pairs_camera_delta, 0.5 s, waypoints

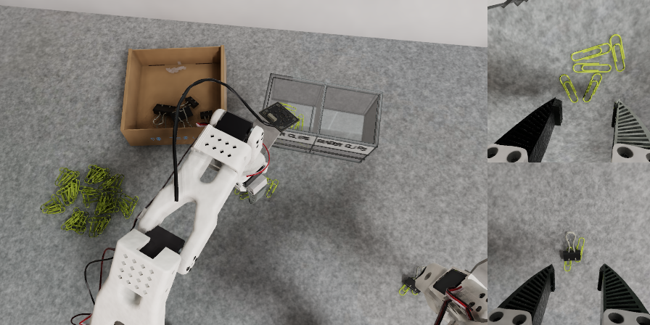R 229 150 389, 20 13 97, 76 60 -24, 36. L -3 31 482, -1 39 92, 70 66 -28, 40. Camera 497, -3 -31 -95

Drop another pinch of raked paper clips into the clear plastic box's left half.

R: rotation rx=+0.0 ry=+0.0 rz=+0.0 grip=+1 | L: position x=+0 y=+8 z=+19 rotation rx=-0.6 ry=-0.3 rz=+0.1 grip=-7
